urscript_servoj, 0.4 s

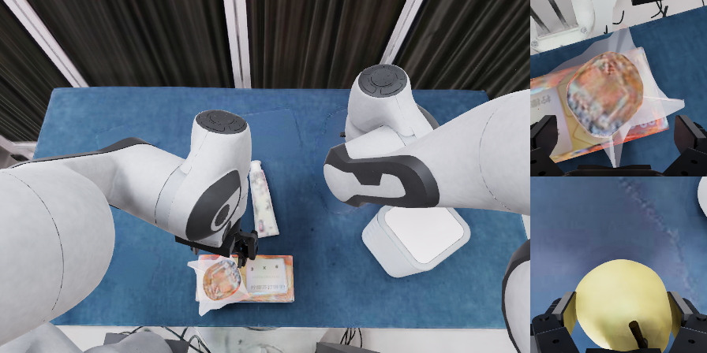R joints -1 11 12 -142 -21 151 68, 460 -173 78, 1 -14 -99, -99 -12 1, 63. L joints -32 -12 6 -162 -7 126 126, 225 113 120, -40 6 -91, 19 98 -2, 85. Camera 110 11 853, 37 4 -93, 10 -100 0
servoj([-0.0213, 0.1966, 0.2084, -2.4830, -0.3739, 2.6290, 1.1796]) # right
rq_move(66) # right
servoj([-0.5520, -0.2179, 0.1044, -2.8205, -0.1287, 2.2015, 2.1931]) # left
rq_move(1) # left

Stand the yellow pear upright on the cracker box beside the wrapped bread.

servoj([0.0278, 0.0062, 0.3047, -2.6558, -0.2328, 2.6087, 1.2158]) # right
rq_move(130) # right
servoj([-0.4251, -0.2416, 0.1984, -2.7500, 0.0334, 2.0881, 2.2885]) # left
